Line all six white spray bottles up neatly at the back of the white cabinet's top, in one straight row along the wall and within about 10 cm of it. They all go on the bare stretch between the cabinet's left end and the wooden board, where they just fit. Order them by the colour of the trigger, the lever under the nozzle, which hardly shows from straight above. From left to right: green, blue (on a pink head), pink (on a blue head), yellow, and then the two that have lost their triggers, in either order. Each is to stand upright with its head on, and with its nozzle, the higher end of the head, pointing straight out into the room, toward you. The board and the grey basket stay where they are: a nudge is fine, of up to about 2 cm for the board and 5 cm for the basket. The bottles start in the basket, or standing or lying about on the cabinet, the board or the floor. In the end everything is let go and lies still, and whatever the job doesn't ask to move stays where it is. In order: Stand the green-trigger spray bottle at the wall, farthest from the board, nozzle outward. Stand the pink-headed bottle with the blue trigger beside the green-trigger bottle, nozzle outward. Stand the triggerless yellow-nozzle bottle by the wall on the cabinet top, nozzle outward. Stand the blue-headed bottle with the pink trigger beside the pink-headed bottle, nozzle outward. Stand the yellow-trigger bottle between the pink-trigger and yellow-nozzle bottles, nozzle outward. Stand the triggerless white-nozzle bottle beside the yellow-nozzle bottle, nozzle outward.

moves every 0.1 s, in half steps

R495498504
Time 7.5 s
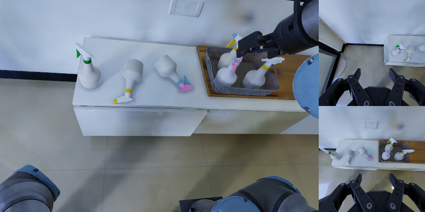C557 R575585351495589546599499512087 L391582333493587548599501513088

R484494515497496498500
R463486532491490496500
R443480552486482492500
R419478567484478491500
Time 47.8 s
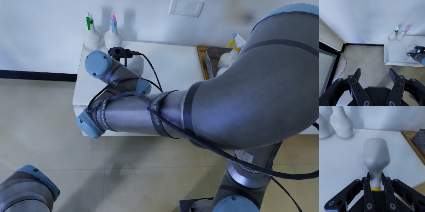C557 R498673392532579552595473483036 L391582333493587548599501513088

R534494551494484468490
R545490567490480457490
R555484577487476450490
R563480585481474443490
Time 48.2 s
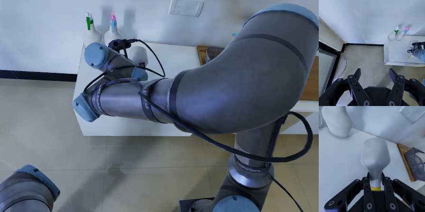C557 R506670404546572553585448497036 L391582333493587548599501513088

R571476592476472439490
R576474595471470435490
R579472595467470435490
R582470594462472434490
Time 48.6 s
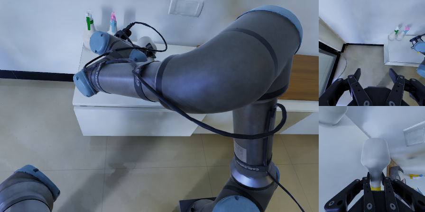C557 R520664422563559550556421524036 L391582333493587548599501513088

R581470592459474434490
R580470586459476439490
R576472578458480443490
R570474570459482449490
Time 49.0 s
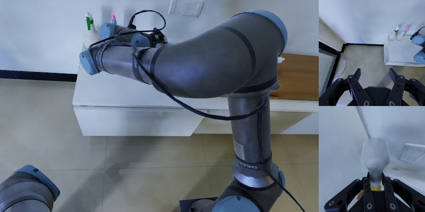C557 R534658437576545547519416551036 L391582333493587548599501513088

R561478561462486454490
R551484549468488463490
R538488536476492472490
R524494521485494484490
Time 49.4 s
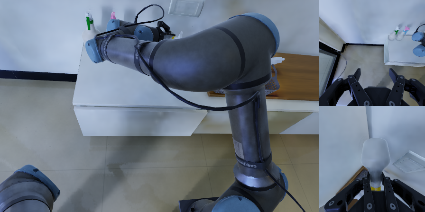C557 R543654446582537545497426567036 L391582333493587548599501513088

R510500510493498492490
R503504502
R500504500
R501504498
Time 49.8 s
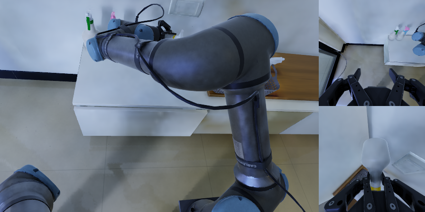C557 R543654447582536545495427568036 L391582333493587548599501513088

R501504498
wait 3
R500502503497498498490
R502500507490496493490
R505498514478492486490
R507496520468488479490
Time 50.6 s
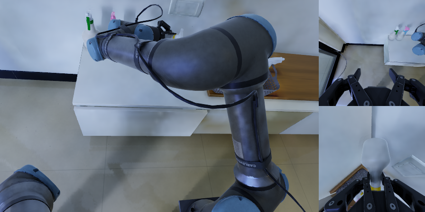C557 R544655447583535544491431572036 L391582333493587548599501513088

R509498527459484474490
R510498530455484471490
R511496531450484467490
R511496531450482467490
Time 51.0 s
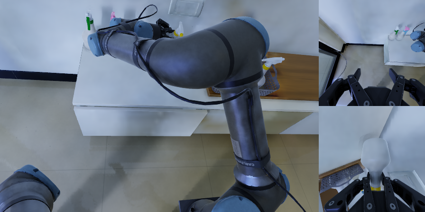C557 R546654453585532543470462587036 L391582333493587548599501513088

R513498532450482467490
R511498528453486472490
R509498524459490474490
R508498519469492481490
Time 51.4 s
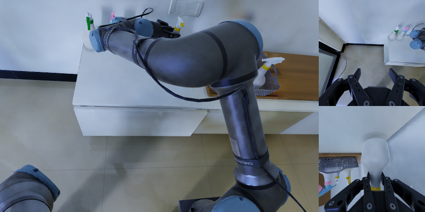C557 R548654458586529542458494591036 L391582333493587548599501513088

R506498512481494488490
R502498507492496494490
hold
hold
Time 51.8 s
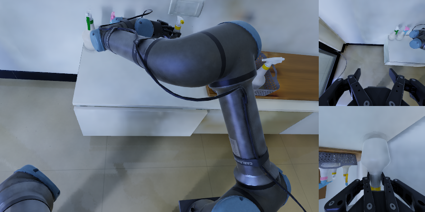C557 R549654459586527542456501590036 L391582333493587548599501513088

hold
hold
R500510500
R500520500
R500522500
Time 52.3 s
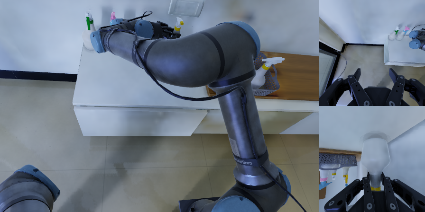C557 R549656459586527542456501590036 L391582333493587548599501513088

R500514500
R500508500
R500506500
R500504500500500500525
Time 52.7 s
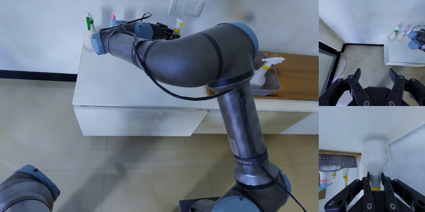C557 R549658459586527542456501590036 L391582333493587548599501513088

R500502500500500500525
R500500500500500500525
R500500500500500500520
R500500500500500500508
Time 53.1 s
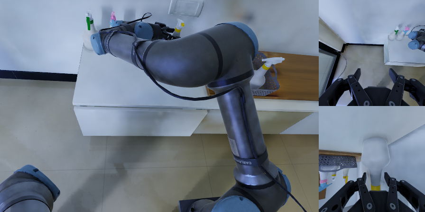C557 R549658459586528542456501590061 L391582333493587548599501513088

hold
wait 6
R489496494
R478494489
R471490485
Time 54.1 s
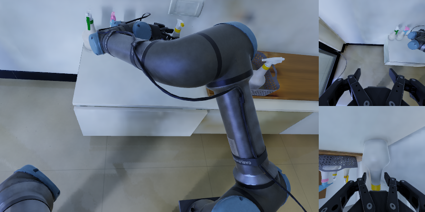C557 R547658458587527542456502590061 L391582333493587548599501513088

R471486488
R474486491
R476486492
R479488492
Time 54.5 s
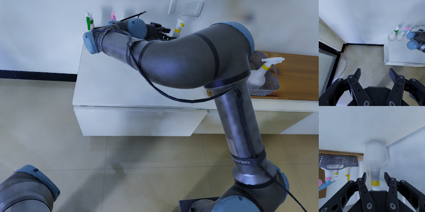C557 R543657456587527542456502590061 L391582333493587548599501513088

R480488493
R482490494
R484488495
R485490494
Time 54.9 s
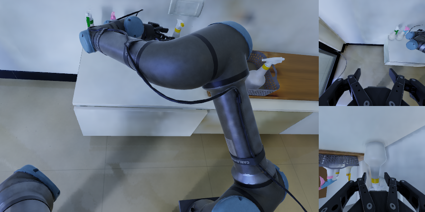C557 R540656455587527542456502590061 L391582333493587548599501513088

R486490495
R488480496
R488470496
R486462495
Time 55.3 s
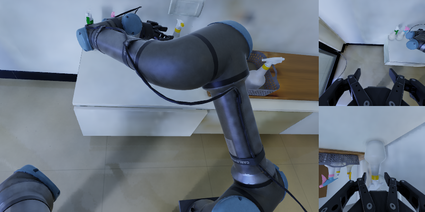C557 R538653454587527542456502590061 L391582333493587548599501513088

R490472497
R493484500
R497492500
R497494500
R497494500
R497494500
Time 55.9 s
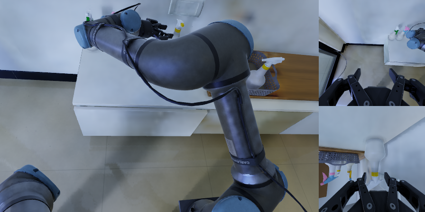C557 R537651453587527542456501590061 L391582333493587548599501513088

R497496500
hold
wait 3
R510488490504506508500
R532458461515522524500
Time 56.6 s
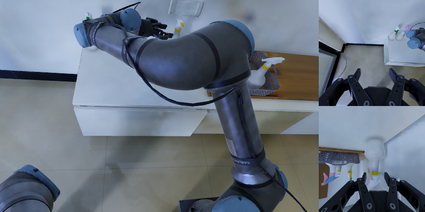C557 R538649452587530540458498591061 L391582333493587548599501513088

R558424426529540542500
R572406402537552551500
R564412398537552548500
R545438424525540534500
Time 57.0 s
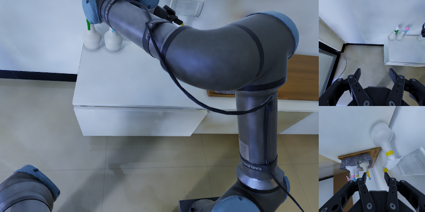C557 R547635438585546525487472595061 L391582333493587548599501513088

R522472461511520516500
R507494490502506504500
hold
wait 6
R511504498503504502500
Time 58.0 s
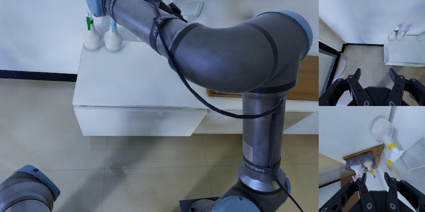C557 R550631433584551519498467594061 L391582333493587548599501513088

R537504488513516512500
R573508473527534528500
R603504457540554540500
R621508446550570550500
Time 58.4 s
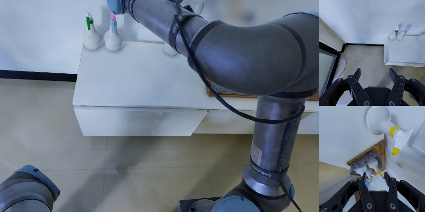C557 R564632428577563510528453584061 L391582333493587548599501513088

R627506438558582556500
R628504434564588561500
R619496435565592564500
R608488436565592564500
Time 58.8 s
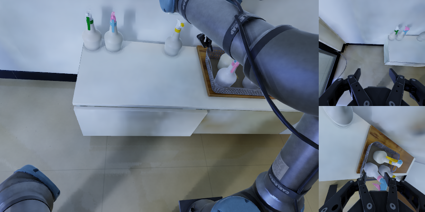C557 R587633416550587504582452531061 L391582333493587548599501513088

R593476443561590561500
R580468448557584558500
R567462455550574553500
R553464460542560544500
